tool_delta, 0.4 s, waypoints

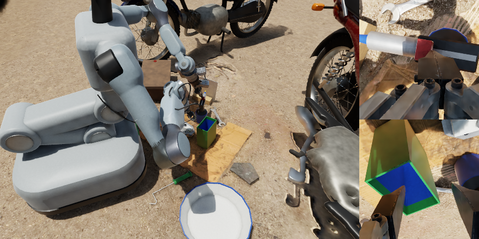R 78 884 888, 37 89 28, -55 -4 83, 47. L 148 896 1101, 37 91 16, -6 20 -98, 0. Camera 1109, 0 71 71, 100 0 0

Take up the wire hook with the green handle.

R540456479501512501498 L493503447501497489500
